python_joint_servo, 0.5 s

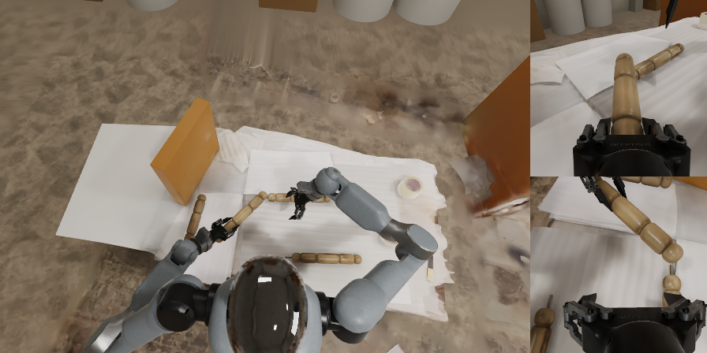R joints -5 45 -45 97 14 -31 -67, 423 -67 171, -8 47 -88, 98 18 1, 102. L joints 107 -45 -30 -121 -25 19 16, 363 169 111, 64 -53 -56, -64 -77 -1, 48. Camera -16 3 1360, 45 3 -89, 7 -100 0
right.servo_j([-0.082, 0.794, -0.787, 1.693, 0.247, -0.547, -1.173])
right.gripper.move(0.102)
left.servo_j([1.861, -0.789, -0.531, -2.107, -0.435, 0.336, 0.279])
left.gripper.move(0.048)

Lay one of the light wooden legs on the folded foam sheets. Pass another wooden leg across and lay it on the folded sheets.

right.servo_j([-0.408, 0.356, -0.594, 1.941, 0.554, -0.641, -0.749])
left.servo_j([2.223, -1.064, -0.791, -2.188, -0.475, 0.232, 0.063])
left.gripper.move(0.005)
